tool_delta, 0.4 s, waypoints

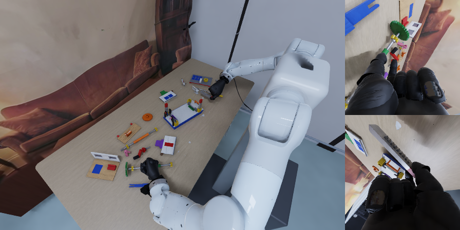R 294 778 859, -3 97 -23, 81 16 56, 11, tips 14 -138 184, 9 -158 186, -6 -136 119, 4 -135 105, 26 -135 103. L -143 782 334, -41 86 31, -12 -38 92, 26, tips 16 135 191, 19 171 188, -2 143 106, 14 142 90, 39 133 86. Camera 843, 0 75 67, 100 0 0

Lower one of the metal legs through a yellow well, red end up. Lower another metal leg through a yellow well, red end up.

R516460459530474531489 L500500500500500500503t501500500
